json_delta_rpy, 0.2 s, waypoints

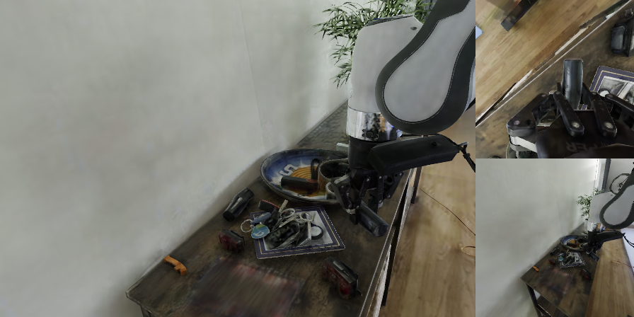R 479 -99 59, 0 1 -100, 64 76 1, 36. Camera 379 434 431, 53 -73 -42, -83 -56 -7

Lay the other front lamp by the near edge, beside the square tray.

{"arm": {"position": {"x": 0.9, "y": -1.7, "z": -19.4}, "rotation": {"roll": -0.3, "pitch": -0.1, "yaw": 0.2}, "grip": 0.00}}
